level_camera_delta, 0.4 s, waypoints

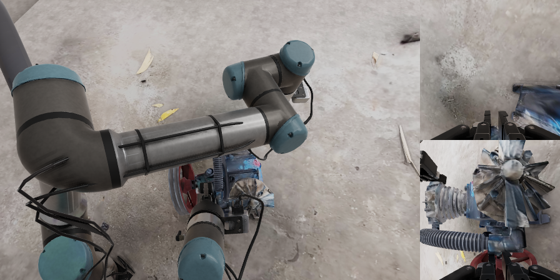R -1 767 335, 4 70 71, 8 71 -70, 13. L 145 777 577, -14 98 16, 11 17 -98, 13. Camera 1011, 0 83 55, 100 0 0

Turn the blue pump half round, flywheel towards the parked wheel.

R516500492501487499499 L484504510500487500499
